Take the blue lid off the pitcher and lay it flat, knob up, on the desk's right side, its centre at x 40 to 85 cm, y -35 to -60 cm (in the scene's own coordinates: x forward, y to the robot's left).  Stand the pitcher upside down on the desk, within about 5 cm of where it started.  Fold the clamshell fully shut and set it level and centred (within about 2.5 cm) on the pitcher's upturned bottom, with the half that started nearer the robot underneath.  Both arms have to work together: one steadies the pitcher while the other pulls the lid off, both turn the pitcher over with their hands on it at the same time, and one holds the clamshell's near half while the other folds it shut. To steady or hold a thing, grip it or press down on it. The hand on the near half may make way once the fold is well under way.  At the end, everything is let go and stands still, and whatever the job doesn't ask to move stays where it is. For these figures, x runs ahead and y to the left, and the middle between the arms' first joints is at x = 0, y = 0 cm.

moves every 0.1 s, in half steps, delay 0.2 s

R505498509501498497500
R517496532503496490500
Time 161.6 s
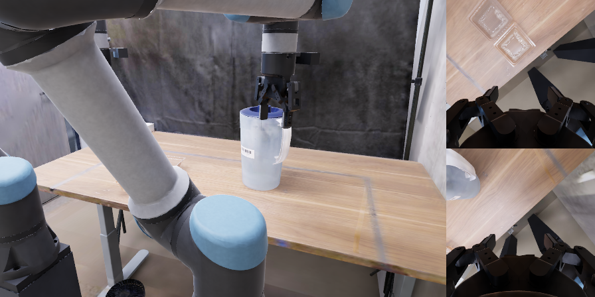C520 R531548418499600498544499410085 L414547462501600499547499412085

R536492566505490484500
R546490603508486474500
R550486637512482468500
R542486663517482464500
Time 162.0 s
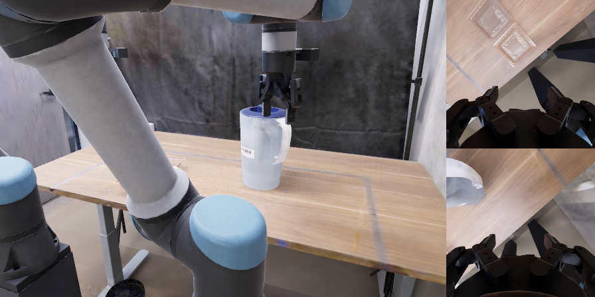C520 R537546428508600502548497412085 L414547462501600499547499412085

R527484683521482463500
R507488690526482464500
R485490689527484467500
R469494674526486472500
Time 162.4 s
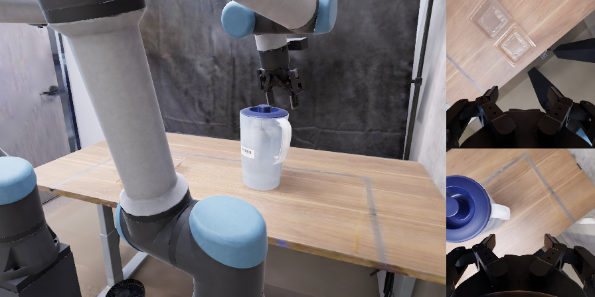C520 R543543459530594516557496418085 L414547462501600499547499412085

R458496648524488477500
R458500612519490483500
R469502570512494492500
R485502531505498496500
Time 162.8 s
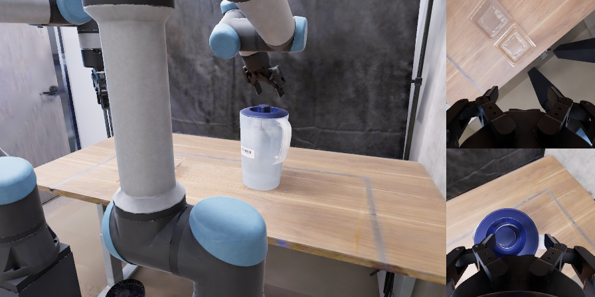C520 R537541487542584534563499422085 L414547462501600499547499412085

R494504508
R498504501
R497504499
R497504499
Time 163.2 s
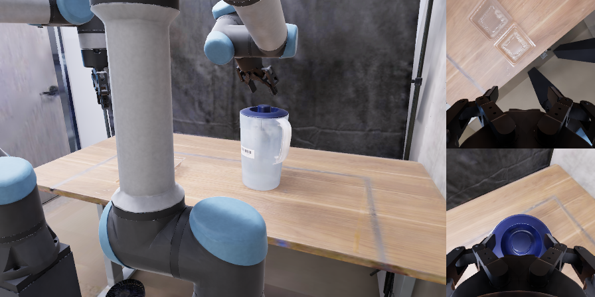C520 R535541491543583536564500423085 L414547462501600499547499412085

R497504499
R497504499
R497504499
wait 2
L499500498484498495460
L501500497468498492460
L501500497456496488460
L501500497456498490462
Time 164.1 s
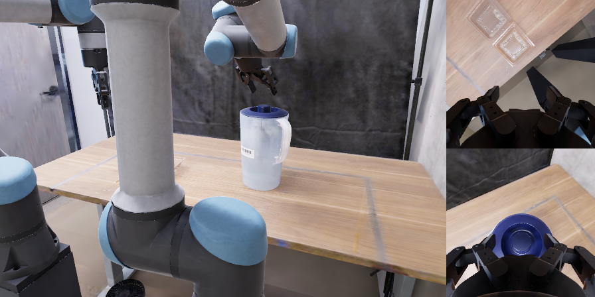C520 R535542491543583536564500423085 L413547462504599490547490413066

L499500496456496488478
L501498496454498489488
L501498497470498493500
L500498500487500498500
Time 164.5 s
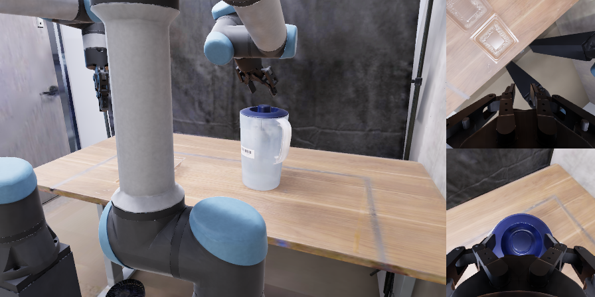C520 R535542491543583536564500423085 L414547461511592463547463420028

hold
hold
L504500499
L513502494497498497500
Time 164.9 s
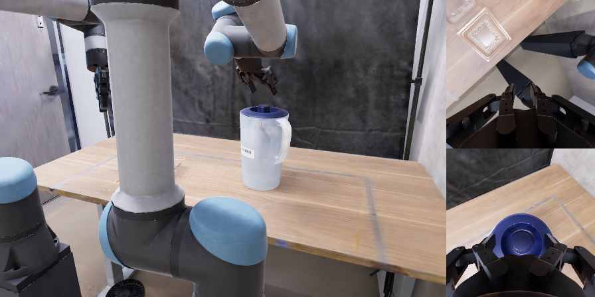C520 R535542491543583536564500423085 L414546461512590458547458422028

L526504485490496495500
L540508476484494491500
L555510468478494491500
L567510462475492488500
L578508456468490488500
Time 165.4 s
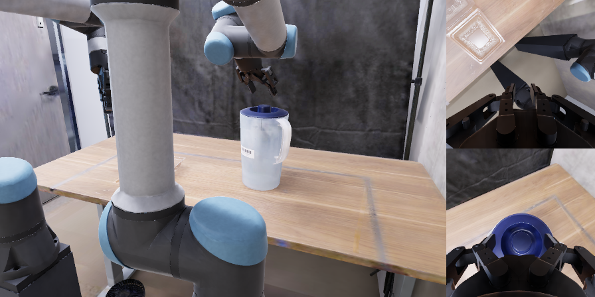C520 R535542491543583536564500423085 L420547458517586452547450427028

L586506449464488487500
L593502445458486489500
L601498442456484488500
L607494442452482489500
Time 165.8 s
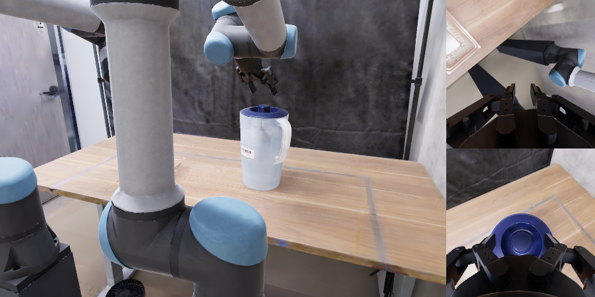C520 R535542491543583536564500423085 L435548449527572437546432443028

L610492445448480490500
L611488449445478494500
L613486454444476496500
L615484460442474499500
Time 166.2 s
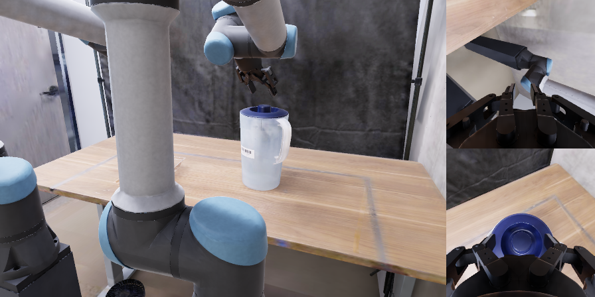C520 R535542491543583536564500423085 L455546440540548422546416473028

L616484468441472499500
L614488475439470502500
L614492486441470506500
L610500494441470508500
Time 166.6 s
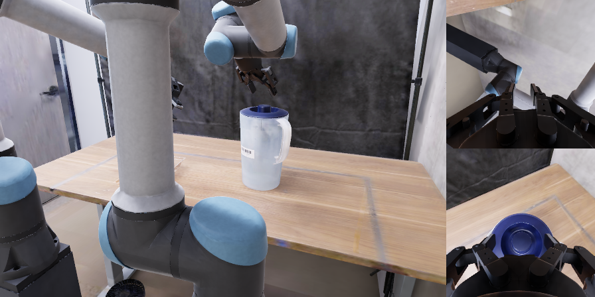C520 R535542491543583536564500423085 L475542434555518418546412512028

L609508503442468510500
L603518511443468511500
L600528518446468515500
L593538523448468516500
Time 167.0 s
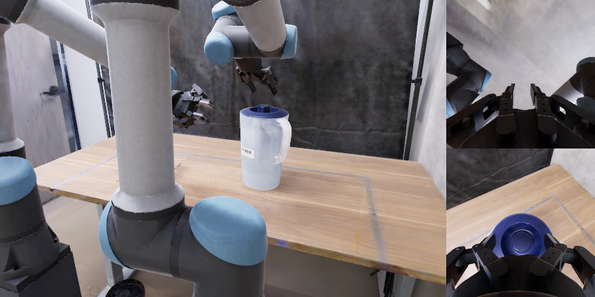C520 R535542491543583536564500423085 L495543434570493429544426551028

L586546527451466517500
L578556530453468518500
L568562531456468519500
L559568530460470520500
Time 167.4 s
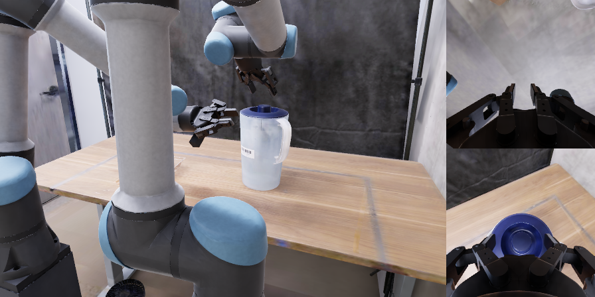C520 R535542491543583536564500423085 L511550439584481449536450579028

L550570529464470519500
L544572529470472517500
L534572526472474516500
L526568525476476515500
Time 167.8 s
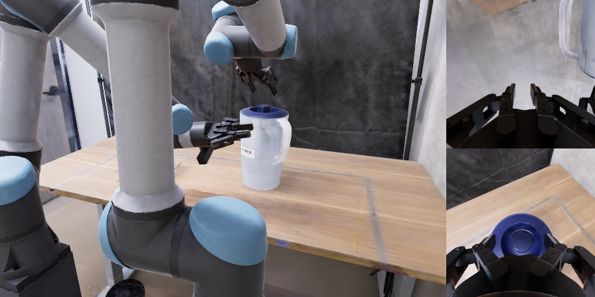C520 R535542491543583536564500423085 L521561445594482471524474593028

L520562521479480514500
L514554516483482512500
L508546512487486511500
L505536509490490508500
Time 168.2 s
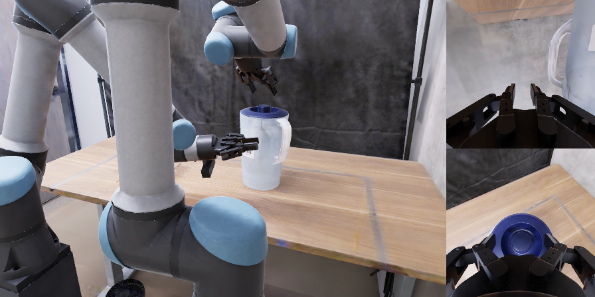C520 R535542491543583536564500423085 L525572449598486486513487598028

L502524506496494506500
L500514500
L499508498
L499504498
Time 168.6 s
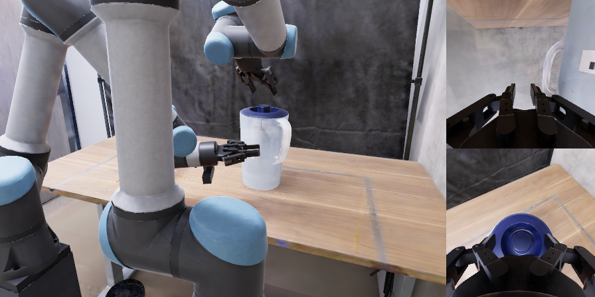C520 R535542491543583536564500423085 L526576450599489491508492599028

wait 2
L503502501498498501500
L513502506498492501500
L525500512499484498500
L538498519499476498500
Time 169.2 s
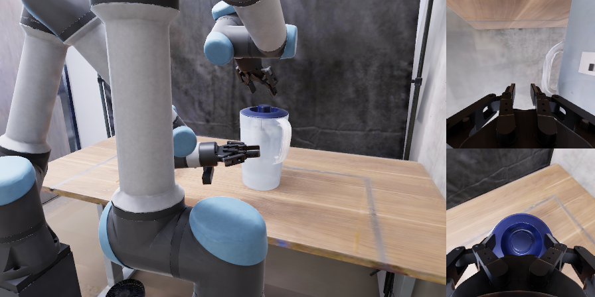C520 R535542491543583536564500423085 L527576451599489493507492599028

L544498523499470498500
L545500525500466500500
L542502524500464500500
L537502521501464502500
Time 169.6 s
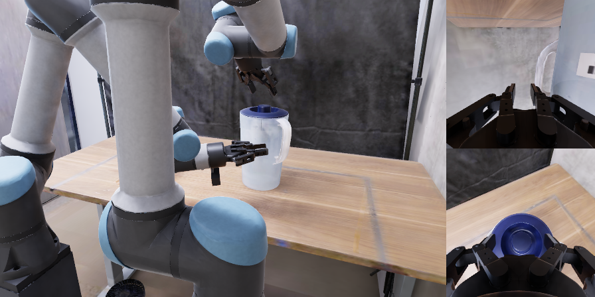C520 R535542491543583536564500423085 L534576454599488510489493599028

L529502517501466502500
L522504514501472502500
L514504510500478500500
L508504506500486500500
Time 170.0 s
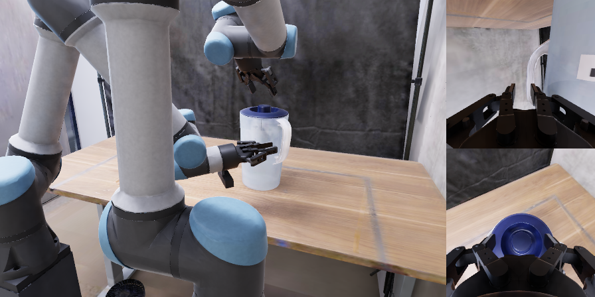C520 R535542491543583536564500423085 L539576458595489531468492595028

L505500502500494500500
hold
hold
hold
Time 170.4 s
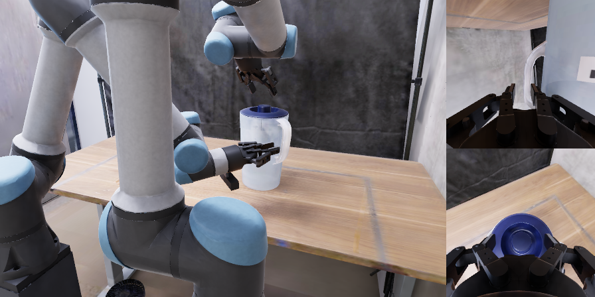C520 R535542491543583536564500423085 L540576459593489536463492593028

hold
R502506499500500500477 L503502503500496500500
R504510499500500500477 L505502507500490500500
R504518499500500500478 L508502512500486500500
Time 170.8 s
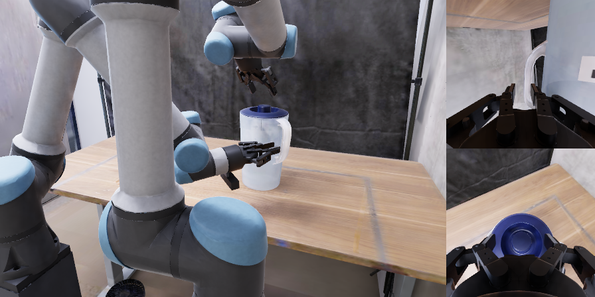C520 R535542491543583536564500423084 L540576459593489536463492592028

R506520498500500500493 L511500513500486500500
R506522498 L513502513500486500500
R506514500 L509502507500490500500
R504514501 L508502506500494500500
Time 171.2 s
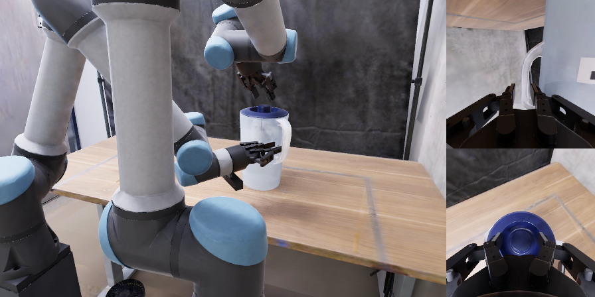C520 R535545490543583536564500423062 L542577461589489544455493589028

R504512501 L508500506
R504516501 L510500505
R504512501 L508502506500498500500
R504512501 L508502506
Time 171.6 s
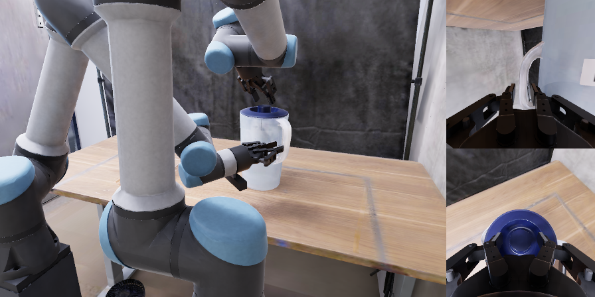C520 R535548490543583536564500423062 L544577462588489547453493588028

R504510499 L508502506
R504510501 L508500506
R504508501 L506500504
R504508501 L506500504
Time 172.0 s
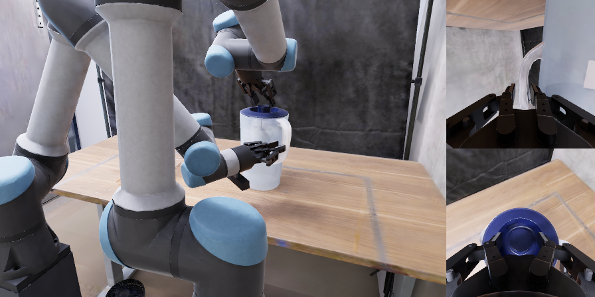C520 R535550490543583536564500423062 L545577463587489547452493587028

R504508499 L506502504
R502508499 L506502504
R503506501 L504502505
R503504501 L503500503
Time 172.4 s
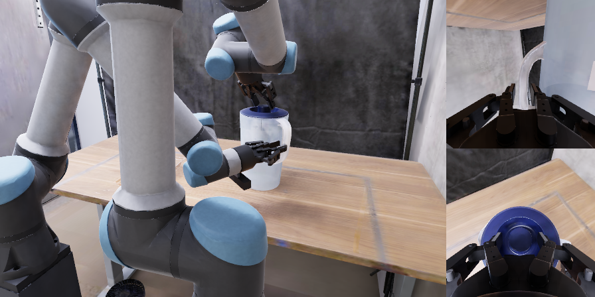C520 R536551490543583536564500423062 L546577463587489547452493587028

R504504501
R504504499 L503502503
R503504501 L503502503
R503502501 L506502504
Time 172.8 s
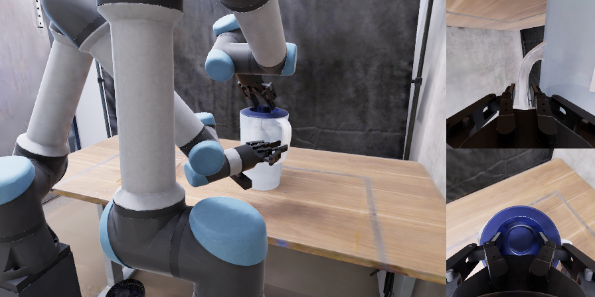C520 R536552490543583536564500423062 L547577464587489547452493587028

R503502501 L503500503
R503502501 L504500505
L503500503
R503502501 L506500504
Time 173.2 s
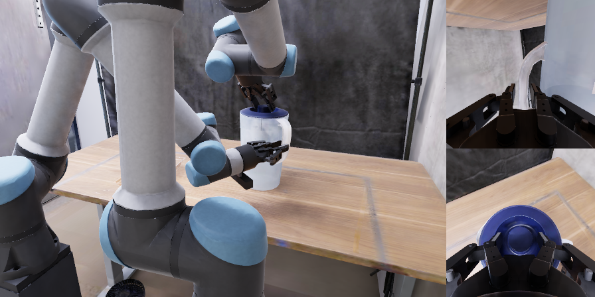C520 R536553490543583536564500423062 L548577464587489547452493587028

L503502503
L503502503
R502500499500500500460 L501502502501498502472
R502500499500500500460 L501500502500498500472
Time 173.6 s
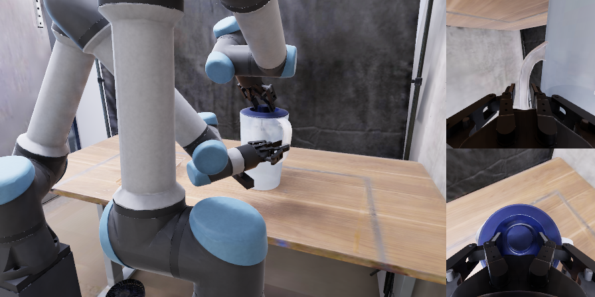C520 R536553490543583536564500423062 L548577465587489547452493587028

R502500499500500500460 L498500501500498500475
R502498499500500500460 L500500500500500500484
R502500499500500500460 L499502498500502500484
R502500499500500500460 L499500498500502500484
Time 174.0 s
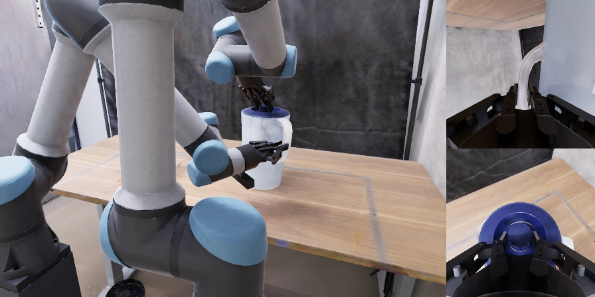C520 R536553490543583536564500423041 L548577465587489548451492587016

R500500500500500500460
hold
hold
hold
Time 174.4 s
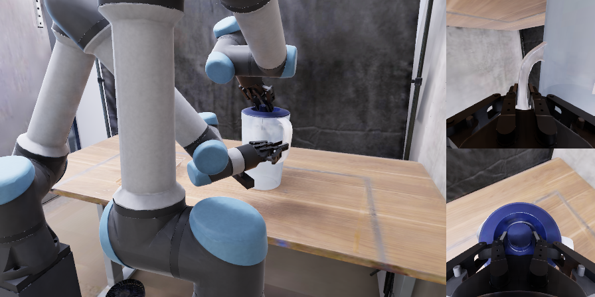C520 R536553490543583536564500423041 L548577465587489548451492587016

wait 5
R500492500
R500484500
R500458500
R500434500
R513410494
R523406488
R553406469
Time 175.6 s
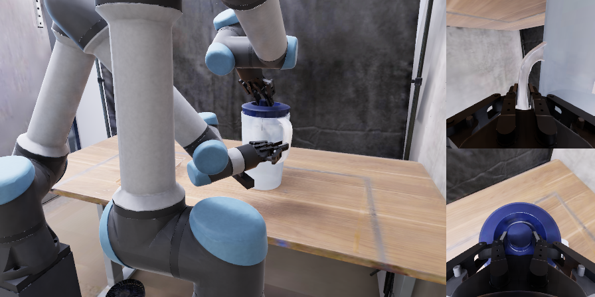C520 R536545490543583535564499423041 L548577465587489548452492587017

R575410455
R594416442
R594416442
R590420443
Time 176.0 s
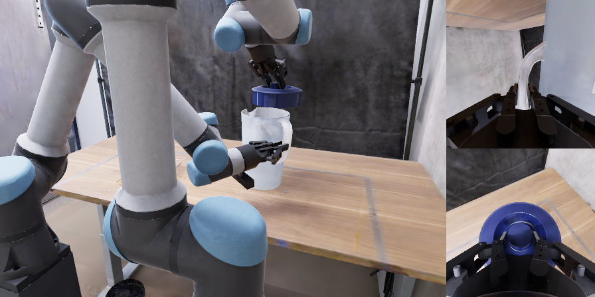C520 R548531483543583535564499423041 L548577465587489547452492587017

R585422447
R559444463
R533464480
R510484492
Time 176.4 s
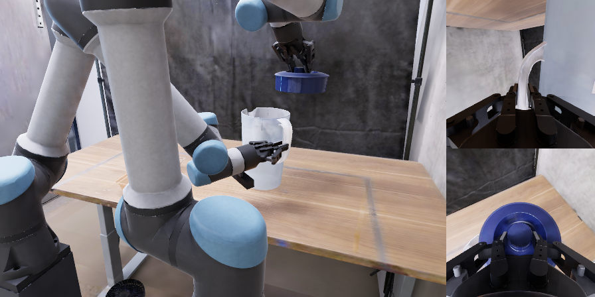C520 R563519474543583535564500423041 L548577465587489547452492587017

R505488496
R501490497
R501490497
R501490497
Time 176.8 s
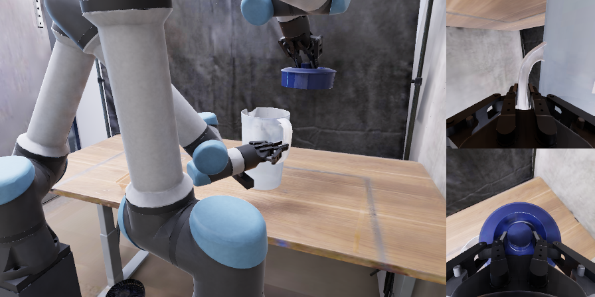C520 R564518474543583535564500423041 L548577465587489547452492587017

R499492498
hold
hold
hold
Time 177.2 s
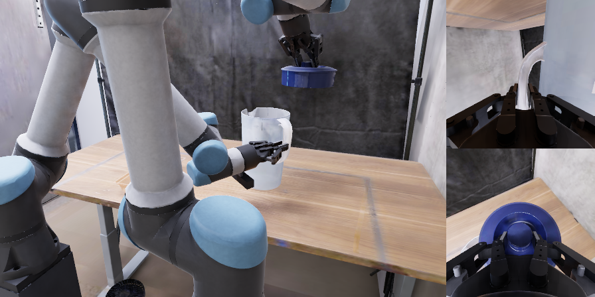C520 R564517473543583535564500423041 L548577465587489547452492587017

L499496498
L497492499500504500490
L488490496500514500490
L480492492500524500490
L478492491500524500490
L481494494500522500490
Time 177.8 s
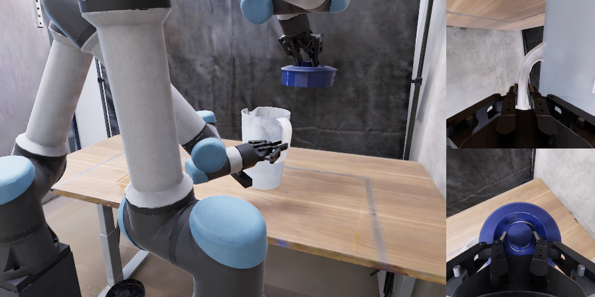C520 R564517473543583536564500423041 L546576464591490541458492590016

L482494496500520500490
L482496496499522498490
L482494496501520497490
L489494498501514497490
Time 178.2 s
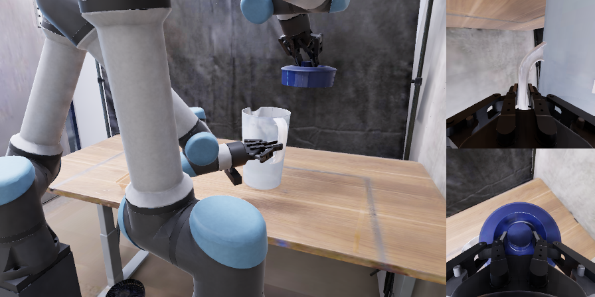C520 R564517473543583536564500423041 L543576463595490528471493595016

L489494499502512499490
L490494501500512500490
L488494502500512500490
L490494501501512497490
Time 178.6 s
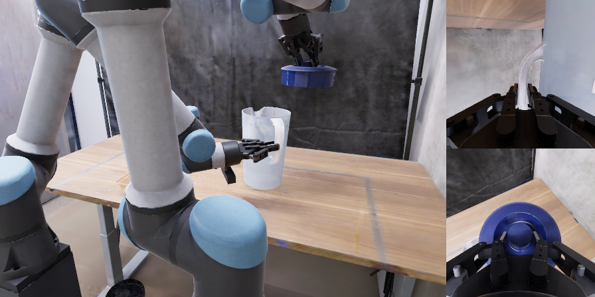C520 R564517473543583536564500423041 L540576462598490519480492598016

L492492501501510497490
L492494501501510497490
L494496500500508500490
L496494501501508497490
